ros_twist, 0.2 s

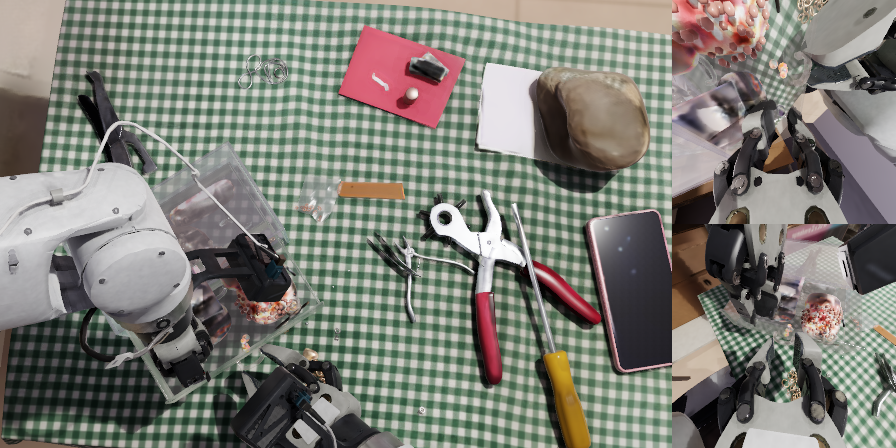R 212 64 72, 54 73 -41, 80 -60 1, 26. L 205 133 74, -40 -12 -91, -75 -53 40, 14. Camera 215 -13 941, 17 1 -99, 7 -100 0

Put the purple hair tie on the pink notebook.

right_twist: {linear: {x: 0.000, y: 0.000, z: 0.000}, angular: {x: 0.00, y: 0.00, z: 0.00}}
right_gripper: {position: 0.015}
left_twist: {linear: {x: -0.003, y: 0.001, z: -0.025}, angular: {x: 0.00, y: 0.00, z: 0.00}}
left_gripper: {position: 0.015}
